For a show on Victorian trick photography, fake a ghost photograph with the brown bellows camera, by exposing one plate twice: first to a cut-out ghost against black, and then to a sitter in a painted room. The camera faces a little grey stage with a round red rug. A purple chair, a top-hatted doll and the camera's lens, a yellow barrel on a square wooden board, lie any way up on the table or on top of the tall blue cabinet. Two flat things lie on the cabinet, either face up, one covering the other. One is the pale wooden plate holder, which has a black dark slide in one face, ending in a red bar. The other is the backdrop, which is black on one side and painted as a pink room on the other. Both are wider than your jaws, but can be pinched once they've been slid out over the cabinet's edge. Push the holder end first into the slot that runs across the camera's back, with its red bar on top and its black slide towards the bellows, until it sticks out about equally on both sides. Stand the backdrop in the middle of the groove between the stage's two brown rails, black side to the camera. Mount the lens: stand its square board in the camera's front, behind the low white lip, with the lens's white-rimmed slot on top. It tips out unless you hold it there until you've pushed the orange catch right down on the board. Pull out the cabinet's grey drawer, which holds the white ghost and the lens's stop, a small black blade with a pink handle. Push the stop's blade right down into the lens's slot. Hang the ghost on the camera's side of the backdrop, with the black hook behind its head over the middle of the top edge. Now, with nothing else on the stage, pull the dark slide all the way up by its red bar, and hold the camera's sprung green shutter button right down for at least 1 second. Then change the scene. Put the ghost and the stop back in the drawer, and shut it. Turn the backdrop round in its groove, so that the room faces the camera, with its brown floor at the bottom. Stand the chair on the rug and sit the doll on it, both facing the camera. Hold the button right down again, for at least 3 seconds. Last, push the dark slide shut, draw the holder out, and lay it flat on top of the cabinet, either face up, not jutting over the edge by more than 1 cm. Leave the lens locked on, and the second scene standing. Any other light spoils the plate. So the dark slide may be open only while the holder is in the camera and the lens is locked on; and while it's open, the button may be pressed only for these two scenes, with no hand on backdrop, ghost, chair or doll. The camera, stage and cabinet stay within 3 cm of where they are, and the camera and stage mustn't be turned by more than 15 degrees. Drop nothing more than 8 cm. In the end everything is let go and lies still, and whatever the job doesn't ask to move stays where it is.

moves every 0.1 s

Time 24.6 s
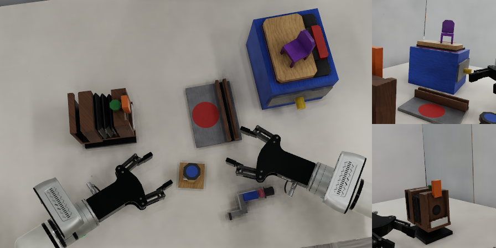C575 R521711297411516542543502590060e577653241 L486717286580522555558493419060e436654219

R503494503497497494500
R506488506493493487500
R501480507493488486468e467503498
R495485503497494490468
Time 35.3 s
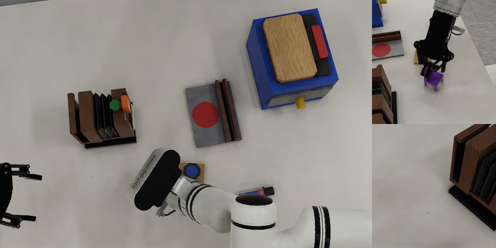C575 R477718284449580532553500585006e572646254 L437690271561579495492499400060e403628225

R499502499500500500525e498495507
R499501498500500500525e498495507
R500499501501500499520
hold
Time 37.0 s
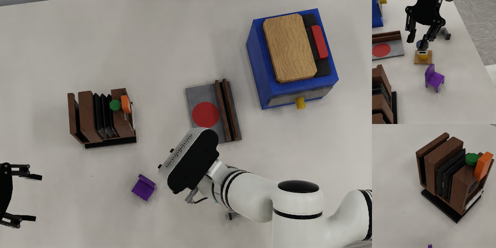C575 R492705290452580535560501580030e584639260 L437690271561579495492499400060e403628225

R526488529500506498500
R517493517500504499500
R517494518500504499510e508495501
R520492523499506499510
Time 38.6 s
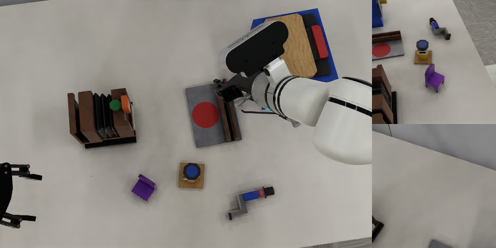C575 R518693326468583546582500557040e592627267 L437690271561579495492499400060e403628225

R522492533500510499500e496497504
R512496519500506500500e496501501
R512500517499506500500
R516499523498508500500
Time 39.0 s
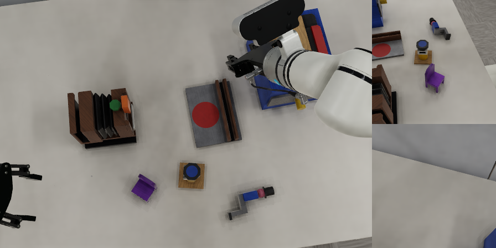C575 R524692336474584548588500548040e591626268 L437690271561579495492499400060e403628225

R521496531499510499500
R512497519499506500500
R513499518499506500500
R518500525498509500500
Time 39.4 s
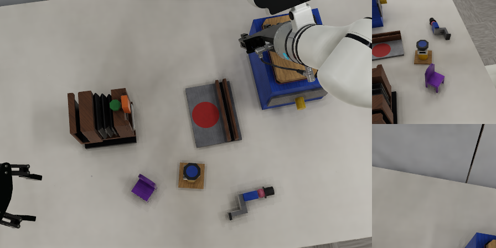C575 R531691345480585549592500538040e589623271 L437690271561579495492499400060e403628225

R520499528499510499500e486498506
R511499518499507500500e489501504
R509503511498505500500
R511503512498505500500
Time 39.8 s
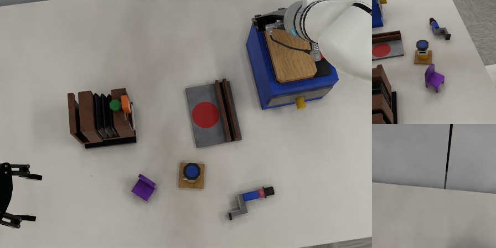C575 R537691353486585550596500528040e584622273 L437690271561579495492499400060e403628225

R510501513499505500500
R507501510499505500500
R505501508499504500500
R504501506
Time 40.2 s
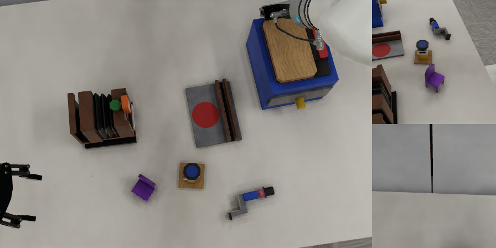C575 R541692357489586550597499523040e582621274 L437690271561579495492499400060e403628225

R503500505500502501500
R503501505
R503501505499502500500
R503501504499502500500
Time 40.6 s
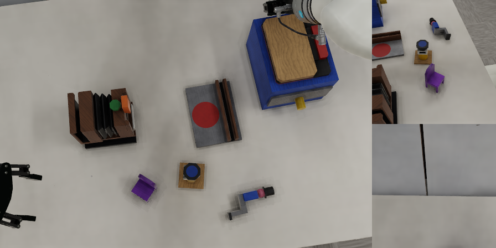C575 R542692360490586550598500520040e581620275 L437690271561579495492499400060e403628225

R501500503
R501501501
R500500500
hold
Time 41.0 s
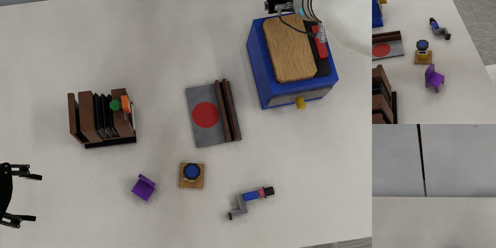C575 R543692360490586550598500520040e580620275 L437690271561579495492499400060e403628225

hold
R499505500500501500500
R499511500
R499514499
R500515499
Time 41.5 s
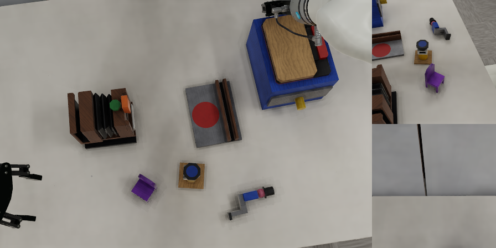C575 R542695360490586550598500519040e579621275 L437690271561579495492499400060e403628225

R502510493499501500500
R503505487
R504502484
R507502484
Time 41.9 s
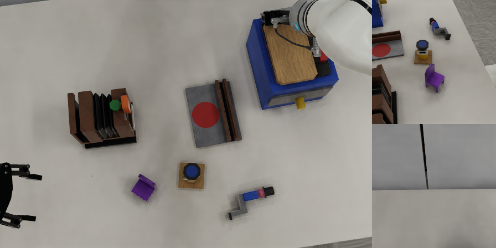C575 R542697356490586550598501518040e582624273 L437690271561579495492499400060e403628225

R508502483
R508503483
R508503484
R507503483
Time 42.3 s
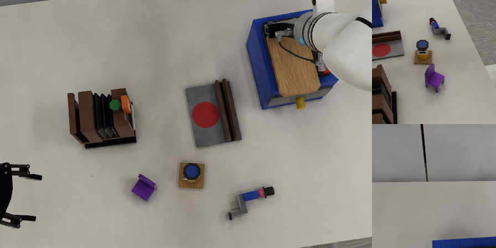C575 R543696350490586550598501518040e587626270 L437690271561579495492499400060e403628225

R505491492e505503496
R504478501e499496503
R500482504
R500494501
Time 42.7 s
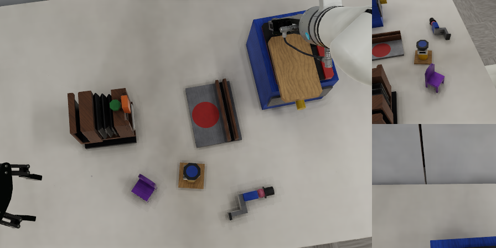C575 R544691350491586550598500518040e588625270 L437690271561579495492499400060e403628225

R502501499
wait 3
R503495491502504507500
R504488483505507513500
R509488479506508515500
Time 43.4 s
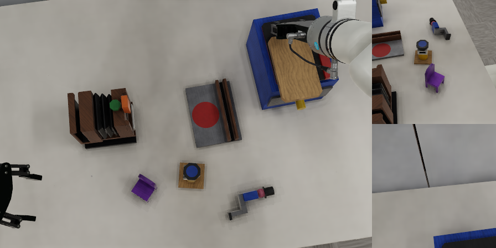C575 R544688345483582554598512512040e594629264 L437690271561579495492499400060e403628225

R507489479506508515500
R506491479506509515493
R503492479506508515493
R501494478505508516500
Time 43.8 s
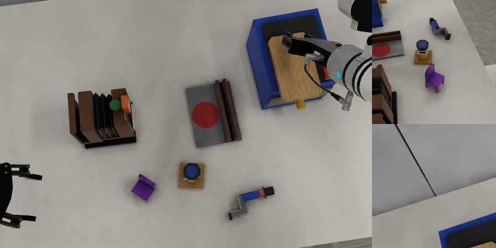C575 R546683337473572563594533503034e603638248 L437690271561579495492499400060e403628225

R500495479505509517500e500528449
R500497479505509516500e494528446
R498499478505508517500
R498499480506508517500
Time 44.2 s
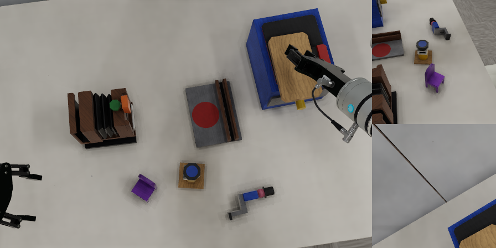C575 R546681329465560572584554496033e602646227 L437690271561579495492499400060e403628225

R499501480505509517500
R498502480505508517500
R499502481505508517500
R501504482504509517500e485499454
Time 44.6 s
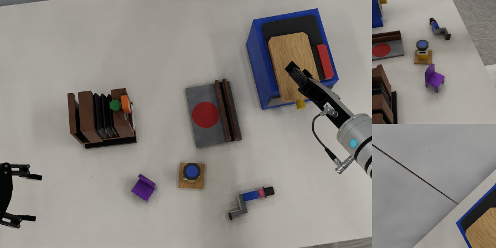C575 R545682321461545580569572493033e598649207 L437690271561579495492499400060e403628225

R501506482505509517500
R501508483505508518500
R504509484504508517500
R508510485505508516500
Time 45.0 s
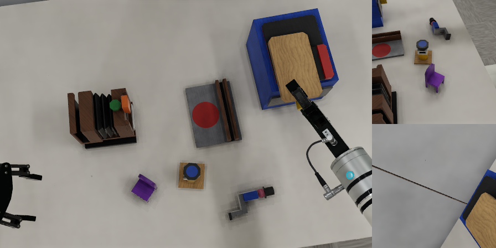C575 R544685314460529587547588492033e597646196 L437690271561579495492499400060e403628225

R507511486505508517500
R509513488505508516500
R507513489506507516500
R507514490505506515500e500506517
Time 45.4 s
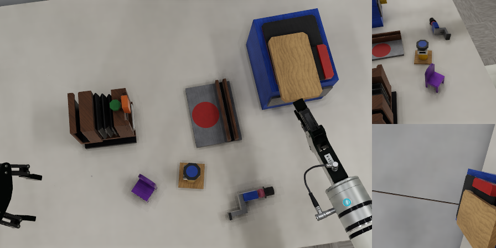C575 R547691308464515592524597494033e600645198 L437690271561579495492499400060e403628225

R506511493505504513500
R505508496504504510500
R502507497503503507500
R500506497502502507500
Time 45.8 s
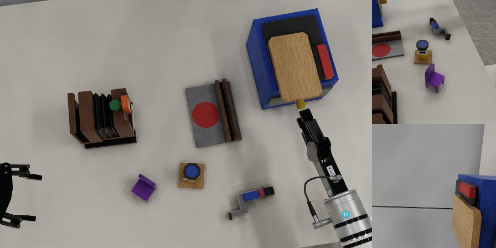C575 R550695306468506595510599497033e597648203 L437690271561579495492499400060e403628225

R501505498502501506500
R500504499502501505500
R500503499502501504500
R499503498502501504500
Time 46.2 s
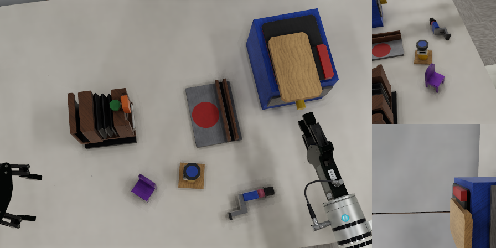C575 R551697305470502595503600499033e594651206 L437690271561579495492499400060e403628225

R499504498501501504500
R498503499501500503500
R498501500
R497499500
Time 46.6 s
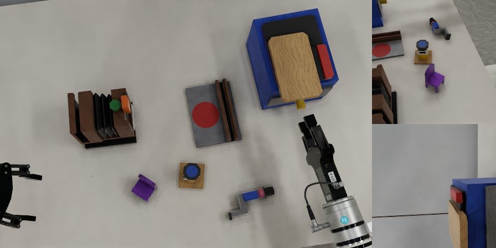C575 R552699305471500596500600500033e592652207 L437690271561579495492499400060e403628225

R497499500
R497499499
R498500499
hold
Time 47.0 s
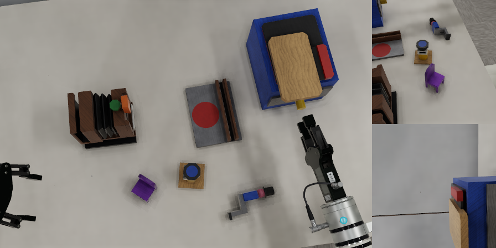C575 R551699305470500596500600500033e592652208 L437690271561579495492499400060e403628225

hold
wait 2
R495500515
R492500526
R493499526
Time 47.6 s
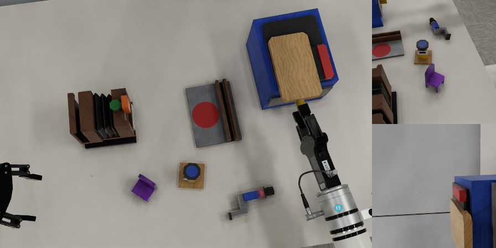C575 R549698311470500595500600500033e591653211 L437690271561579495492499400060e403628225

R495501520
R496501518
R496500516
R498500509
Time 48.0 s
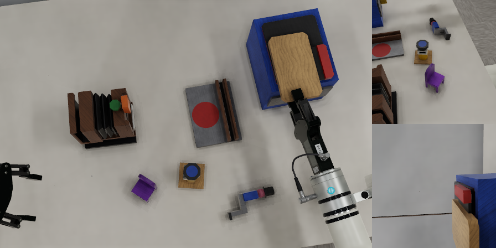C575 R546699317470500595500600500033e589654216 L437690271561579495492499400060e403628225

R500500506
R500501507
R501500505500500501467
R501500502500500501467e502499506
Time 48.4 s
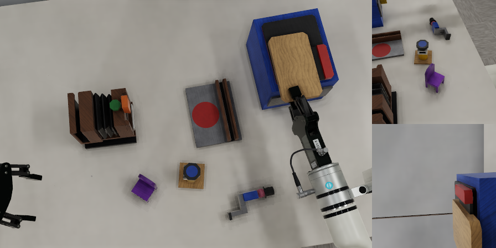C575 R546699319470500595499600500016e588654218 L437690271561579495492499400060e403628225

R502500501500500500480
R502501501500500500490
R503501501500501500490
R502501500500501499490
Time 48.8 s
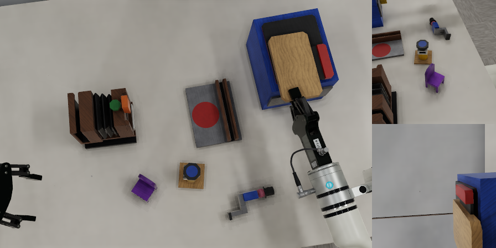C575 R546698319470499595499600500011e589654219 L437690271561579495492499400060e403628225

R501494500
R501486500
R503489500
R504497500
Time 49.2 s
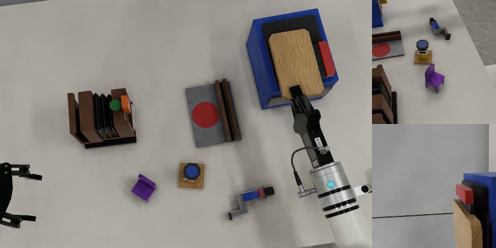C575 R546695319470500595499600500011e591653216 L437690271561579495492499400060e403628225

R502500501
hold
R502499501
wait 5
R497497498504497494490
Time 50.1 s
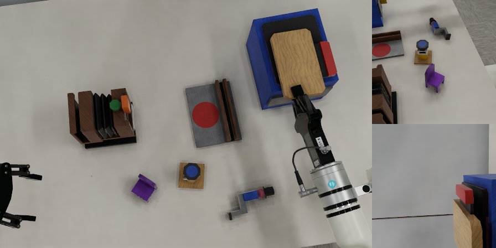C575 R546695319470499595501600501011e592653217 L437690271561579495492499400060e403628225

R493494495508494488490
R490493493509492485490
R489493493509492485490
R490494493509492485490 L506498502495494497500
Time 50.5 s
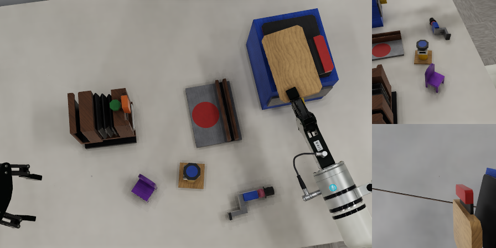C575 R543692317460494591521597515011e594652219 L437690271561579495494498400060e404628225

R490495492509492485490 L512497504491488494500
R490495492509492485490 L516495505490486493500
R490496492509492485490 L517495504489486493500
R489496491509492484490 L517495503489486492473
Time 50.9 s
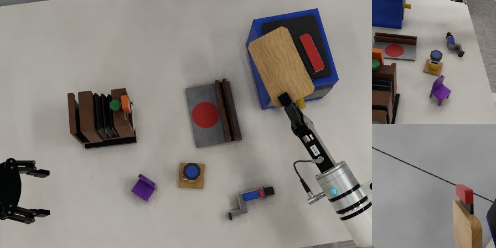C575 R540690314449492586539587531011e597651221 L442688272569572497514482403055e405629226

R489497490509492484490 L517495502489486492473
R489498490509491485490 L516494501489486493482
R490498490508491485490 L516494501488486493500
R490498490508492485490 L516494501489486493500
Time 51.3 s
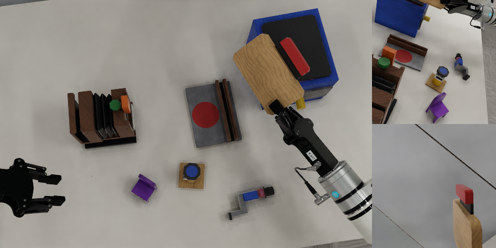C575 R535689311438494578552572547011e601648223 L449686273576565500531464412033e406632224

R490499489509492485490 L516494500489486493500e500507487
R489501489508492484490 L515494499489486493500e500508485
R488500489508492484490 L514494499489486494500
R489500488508492485490 L515494500489485493500
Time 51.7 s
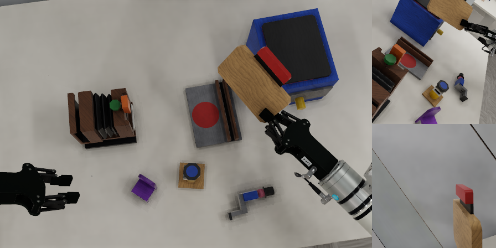C575 R531688307429499571560552561011e606645223 L454683273581558507544447428033e407636219

R490502488508492485490 L515493499489485493500
R489501489508491485490 L515494498488486493500
R489501489508491484490 L515494498489486494500
R489501489508492484490 L515494499489486494500
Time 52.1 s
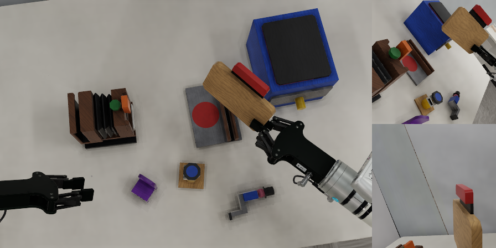C575 R526688302422507562561530573011e611641225 L460680273584553515552432449033e410641211

R489502489508492485490 L514493499489486493500
R490503490508492485490e512486510 L514494499488485493500
R490502491509492484490e512485512 L515494499488485494500
R489501492508492485490 L515495499489486494500
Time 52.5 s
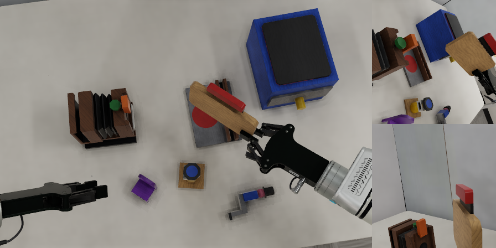C575 R522689299418517555556506582011e615636227 L466678273584549523554420474033e413645204

R489502491508492485490 L514495499489486494500
R488503491508492485490 L513496500488485495500
R488503493509492485490 L513497500489485495500
R488503493509492485490 L514498500489485495500
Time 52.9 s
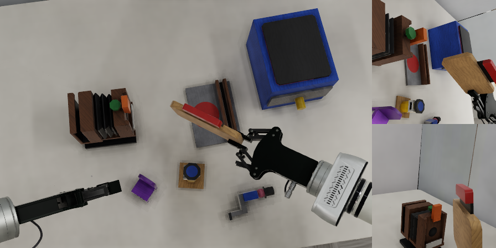C575 R517690295417529548546484588011e617633230 L471676273582547533550414500033e419648196

R488503493509492485490e504491512 L514499500488485494500
R487502494509492485490e502492514 L514498501489486495500
R487503495507492485490 L514499502489486495500
R487503496508492485490 L514500503489485495500
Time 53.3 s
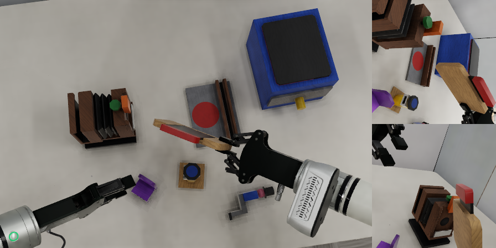C575 R512691293420541543529464589011e618630234 L477675274577548542541412525033e426651190

R487502497509492485490 L513501503488485495500
R485503497509492486490 L513501504489485495500
R484502499510492486490 L513502505489485495500
R484502500510492485490 L514503506489485495500e510501489
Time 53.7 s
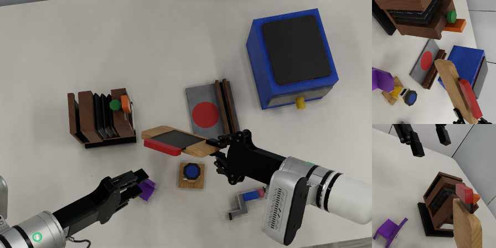C575 R507693293425552541510448585011e614632239 L482676275571551549526416548033e433653186

R484501501510493486490 L514503507489485495500e506499491
R483501504510493486490e480517508 L511505507489485497500
R483502505510493486490e477519508 L511506509489485497500
R487501499504496493490 L512505510491486496500
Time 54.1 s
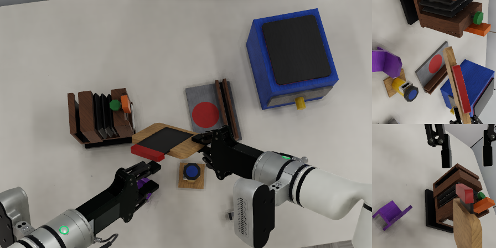C575 R501694294432560542491436576011e608637243 L487679278562556555509425565033e438654185

R493499498 L510505509492488496500e507502501
L508504507493490497500e497500501
L504504506496493500500
Re498507491 L504504506497495500500
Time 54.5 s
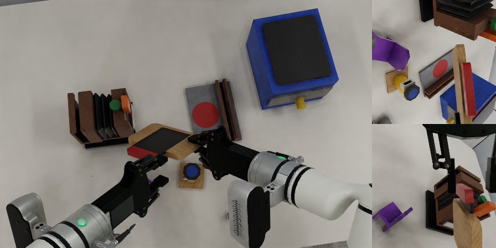C575 R501693295432560542489435575011e607638243 L490681281557559558497431573033e440655186

Re497508490 L505502505497495498500e496500504
R499501497 L505502504497495498500e490499504
L502504504497496500500
L503503505497496500500
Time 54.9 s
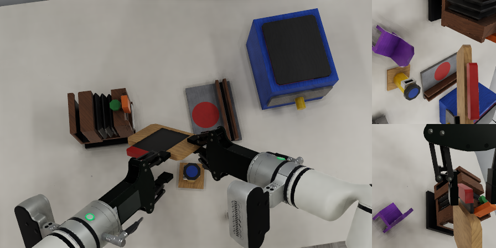C575 R500693294432560542490436576011e606639241 L491682283554561559490435576033e439655187

L504501503498497499500
L503499501e488498502
Le485497501
hold
